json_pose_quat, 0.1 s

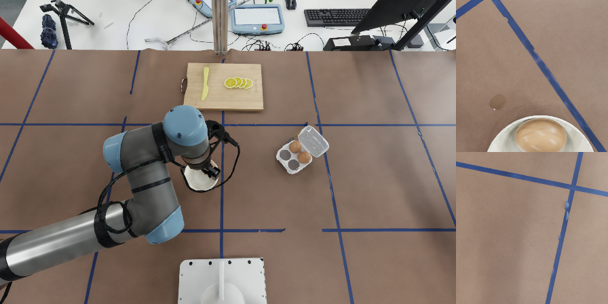R 424 -770 179, -4 -1 -100, 18 -98 0, 88. L 400 59 63, 0 0 -100, -62 -79 0, 71. Camera 226 -17 689, 35 -2 -94, -1 -100 1
{"right": {"position": [0.424, -0.770, 0.179], "rotation": [0.002, 0.996, 0.091, -0.020], "gripper": 0.088}, "left": {"position": [0.400, 0.059, 0.063], "rotation": [0.001, -0.945, 0.327, 0.001], "gripper": 0.071}}

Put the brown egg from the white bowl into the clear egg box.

{"left": {"position": [0.400, 0.057, 0.053], "rotation": [0.001, -0.945, 0.328, 0.001]}}
